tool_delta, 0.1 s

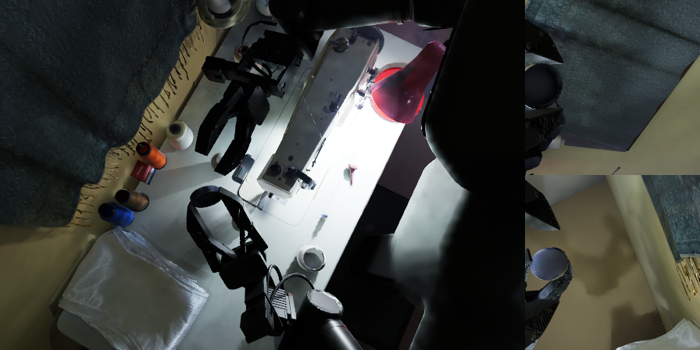R -92 689 146, -46 -8 -88, 30 92 -24, 79. L -94 664 78, -45 -43 78, 89 -19 41, 52. Camera 1000, 0 98 18, 100 0 0

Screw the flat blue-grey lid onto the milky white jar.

R499501505500500502499 L502501501500500500458
